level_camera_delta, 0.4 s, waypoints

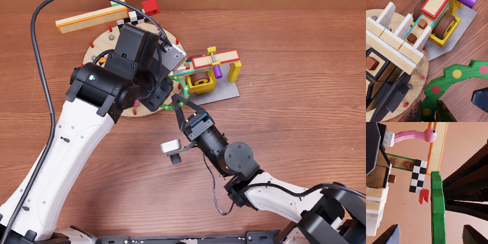R 1 642 269, -62 -15 77, -13 -95 -29, 47. L -44 621 306, 29 84 45, 74 10 -66, 12. Camera 895, 1 95 33, 100 -1 0

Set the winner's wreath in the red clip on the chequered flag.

R501500501499501500498 L499498500501500500495
